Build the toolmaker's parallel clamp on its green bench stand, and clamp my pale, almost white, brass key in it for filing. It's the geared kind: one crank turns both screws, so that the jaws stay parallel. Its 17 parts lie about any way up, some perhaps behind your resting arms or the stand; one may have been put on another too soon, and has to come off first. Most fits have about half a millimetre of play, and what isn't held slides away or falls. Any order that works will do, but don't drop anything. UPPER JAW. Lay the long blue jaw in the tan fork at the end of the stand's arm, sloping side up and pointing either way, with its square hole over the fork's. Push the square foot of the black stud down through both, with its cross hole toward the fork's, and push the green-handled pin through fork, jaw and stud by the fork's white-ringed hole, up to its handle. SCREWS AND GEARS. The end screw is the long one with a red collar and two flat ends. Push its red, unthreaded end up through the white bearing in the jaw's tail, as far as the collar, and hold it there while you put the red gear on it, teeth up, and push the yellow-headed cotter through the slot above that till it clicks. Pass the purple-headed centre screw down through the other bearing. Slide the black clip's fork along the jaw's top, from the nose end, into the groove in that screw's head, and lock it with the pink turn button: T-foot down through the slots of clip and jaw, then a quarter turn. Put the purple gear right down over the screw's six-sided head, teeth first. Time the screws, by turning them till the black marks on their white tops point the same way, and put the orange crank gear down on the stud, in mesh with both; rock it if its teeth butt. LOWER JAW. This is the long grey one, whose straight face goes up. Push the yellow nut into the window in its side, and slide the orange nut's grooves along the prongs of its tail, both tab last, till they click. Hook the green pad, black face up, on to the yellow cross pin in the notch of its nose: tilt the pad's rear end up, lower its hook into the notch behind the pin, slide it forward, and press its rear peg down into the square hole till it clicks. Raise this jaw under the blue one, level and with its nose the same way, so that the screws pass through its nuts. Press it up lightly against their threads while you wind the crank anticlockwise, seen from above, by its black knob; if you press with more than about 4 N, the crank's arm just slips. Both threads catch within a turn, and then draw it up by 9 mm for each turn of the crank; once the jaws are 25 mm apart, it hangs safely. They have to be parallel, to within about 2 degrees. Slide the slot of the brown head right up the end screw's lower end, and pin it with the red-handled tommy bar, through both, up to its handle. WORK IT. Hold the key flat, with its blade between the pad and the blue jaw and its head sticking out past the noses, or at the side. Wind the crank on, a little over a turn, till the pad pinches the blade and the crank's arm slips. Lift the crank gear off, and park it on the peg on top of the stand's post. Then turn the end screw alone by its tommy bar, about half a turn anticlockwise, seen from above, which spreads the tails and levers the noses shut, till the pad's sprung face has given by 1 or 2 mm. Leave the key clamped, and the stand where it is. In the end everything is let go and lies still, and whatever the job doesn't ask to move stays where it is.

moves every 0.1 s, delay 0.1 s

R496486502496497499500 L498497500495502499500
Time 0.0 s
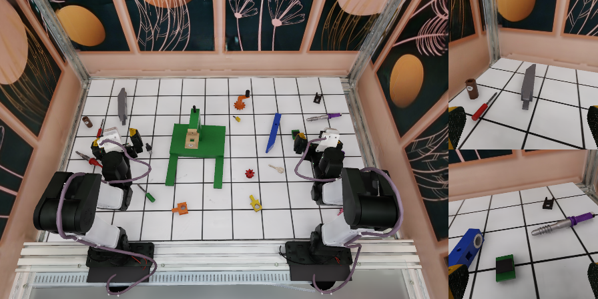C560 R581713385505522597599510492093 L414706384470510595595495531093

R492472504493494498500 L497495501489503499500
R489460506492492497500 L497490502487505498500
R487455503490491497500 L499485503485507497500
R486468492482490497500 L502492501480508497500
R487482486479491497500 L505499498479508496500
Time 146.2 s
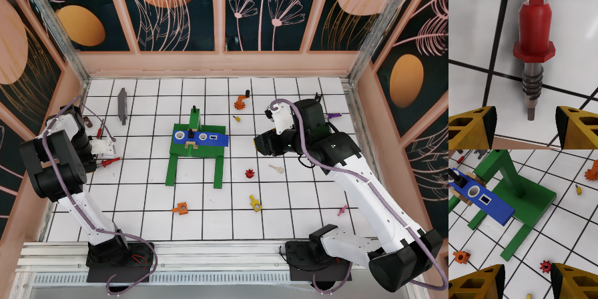C560 R529674359443565550578524558037 L385736368484599496534502406046

L500515496
L500514497
L500514497
L500513497
L501511496
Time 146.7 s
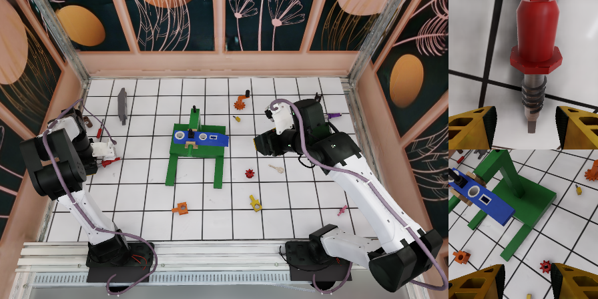C560 R529674359443565550578524558037 L384740368484599496534502406046

L502509495
L502507496
L502506496
L502506495
L502506495
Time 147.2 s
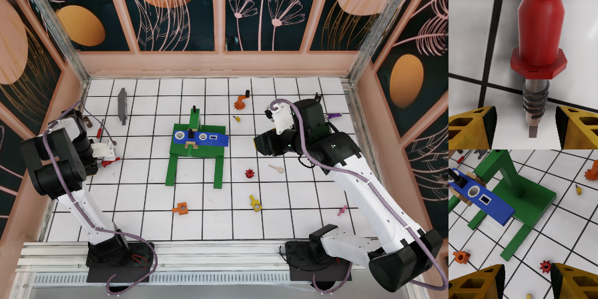C560 R529674359443565550578524558037 L384741368484599497534502406046

L502505496
L501502498
hold
hold
hold
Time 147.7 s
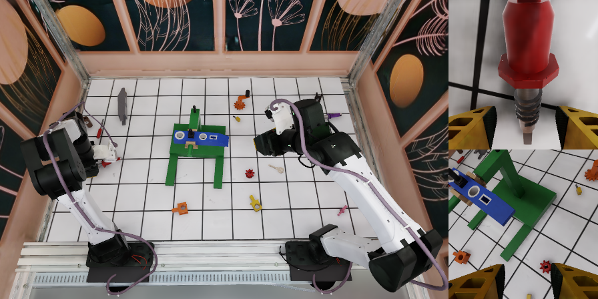C560 R529674359443565550578524558037 L384742367484599496534502406046

L500500500500501501460
L500500500500501501460
L500499500500500500475
L500499500500500500486
L500499500500500500486
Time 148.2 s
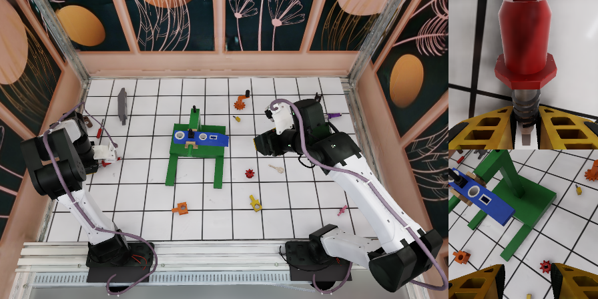C560 R529674359443565550578524558037 L384742366484599496533501406015

L500499500500500500486
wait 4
L504477500
L508455500501500499490
L522451498503500495490
L533451498507499492490
L546461494508498489490
L539476493504498490490
L542484486503496487490
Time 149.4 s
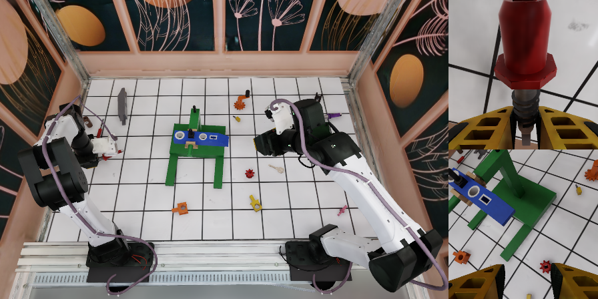C560 R529674359443565551578524558037 L391729367490599503532506406015

L543486482503495485490
L547483480504496483490
L550479482507496481490
L552479482508496479490
L546484484506496481490
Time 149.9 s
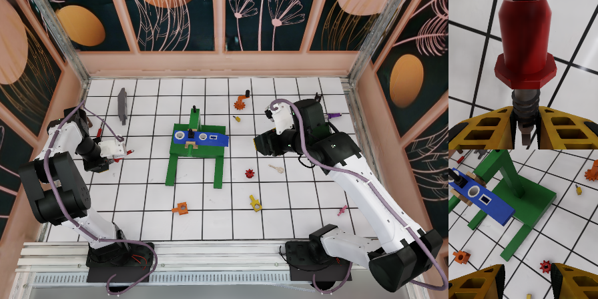C560 R529674359443565551578524558037 L405726361506599509536506407015

L548484485506496478490
L550484486507495476490
L541486488505496480490
L543484490507496479490
L545484492508496477490
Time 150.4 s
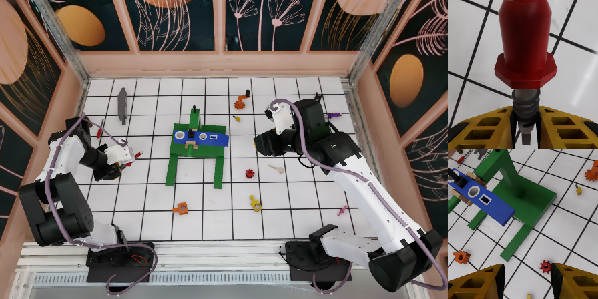C560 R529674359443565551578524558037 L419722355528595517541504409015

L550485492510496473490
L549483499512496472490
L546483507514496471490
L545483511515496471490
L542484516516497471490
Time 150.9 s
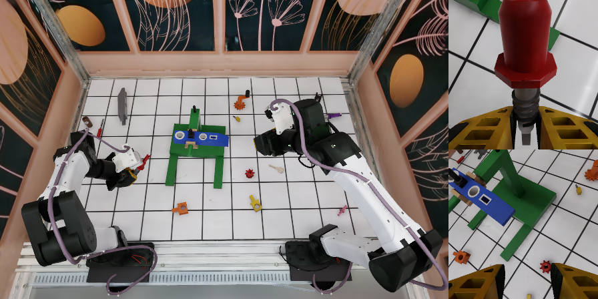C560 R529674359443565551578524558037 L434721351552582525546498411015

L541484520517498471490
L534485523516499474490
L528486524515499478490
L524486525514500481490
L523490523513501482490
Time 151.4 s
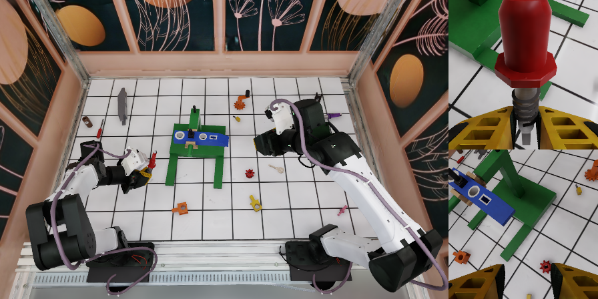C560 R529674359443565551578524558037 L446722354570561536549495413015

L520492521511501484490
L518492520511502486490
L516490520511502488490
L516491519510502489490
L516492517510502490490
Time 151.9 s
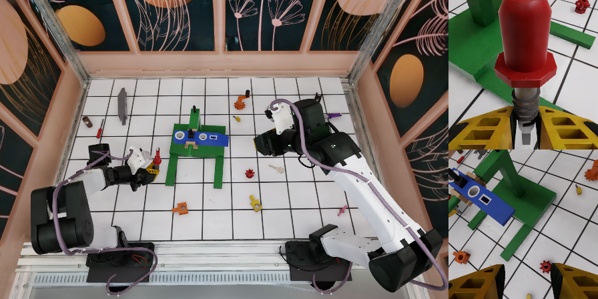C560 R529674359443565551578524558037 L451724359577549540549495413015

L516493516509503490490
L516493516510503490490
L516492516510503490490
L518491515510503491490
L518490516510503492490
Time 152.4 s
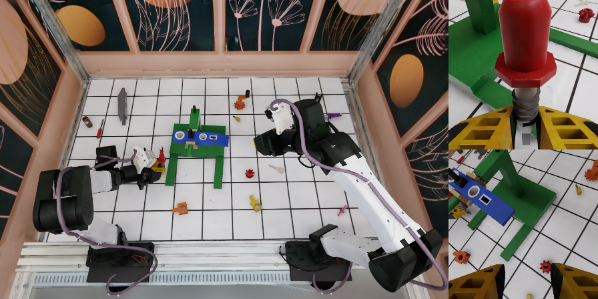C560 R529674359443565551578524558037 L455728363581541542548494413015

L519489516510503493490
L519490515510502493490
L518490514509502493490
L516490513509501494490
L513490512508500495490
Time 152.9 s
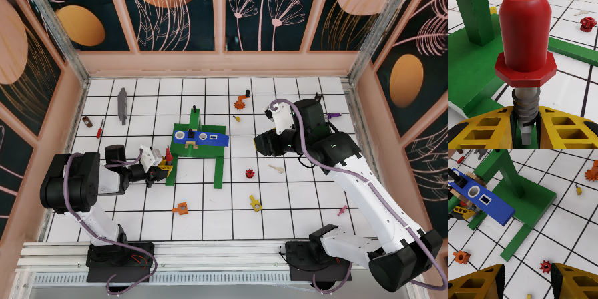C560 R529674359443565551578524558037 L460730366584534542547495412015

L510491509506500497490
L509492509505500497490
L509493509505500498490
L510495510505500497490
L510496510505500498490
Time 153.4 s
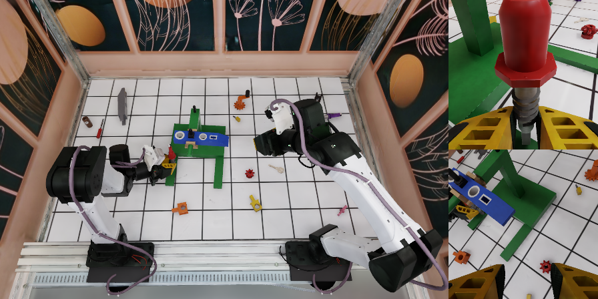C560 R529674359443565551578524558037 L463730368585530543546496411015

L507495509504499498490
L505495507503499499490
L504496506
L504496506
L503496506
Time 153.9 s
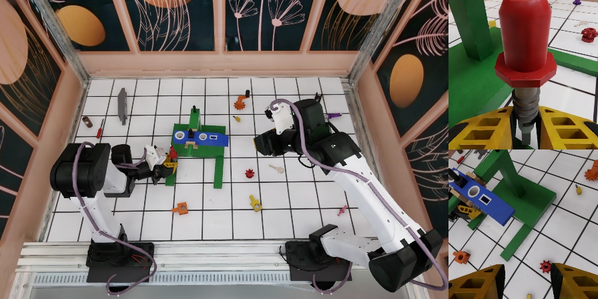C560 R529674359443565551578524558037 L465730369586528543545497411015

L503496506
L502496505
L502495505
L501495504
L501496503
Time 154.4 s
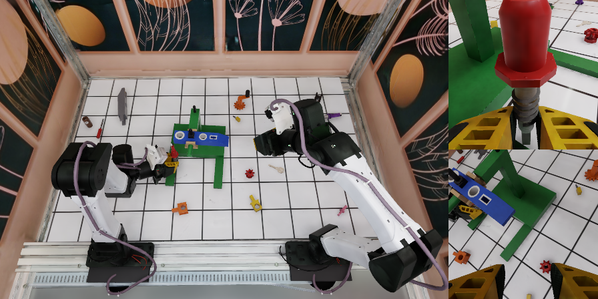C560 R529674359443565551578524558037 L465730370585528544546498411015

L500497502
L500498502
L500498501
L500498501
hold
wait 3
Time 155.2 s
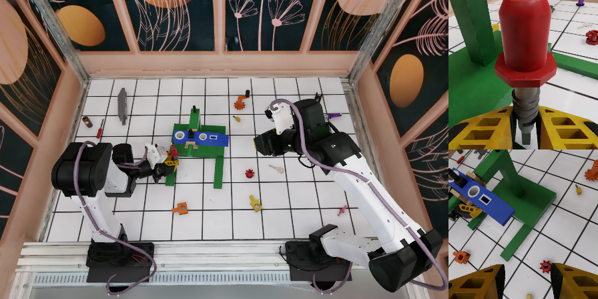C560 R529674359443565551578524558037 L465729370585527544546499411015

hold
L506500501
L511499502
L514499503
L509501504
L505502506500497501490
L504502507500496501490
L506501508501497501490
